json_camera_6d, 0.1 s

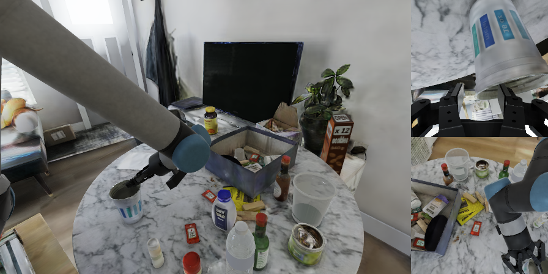R -237 146 671, -78 51 37, -26 27 -93, 40. Camera 551, -5 -89 -46
{"arm": {"position": [-0.237, 0.146, 0.671], "rotation": [0.566, 0.821, 0.075, -0.263, 0.266, -0.928], "gripper": 0.040}}

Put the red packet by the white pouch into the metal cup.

{"arm": {"position": [-0.217, 0.134, 0.662], "rotation": [0.568, 0.820, 0.076, -0.262, 0.268, -0.927], "gripper": 0.040}}
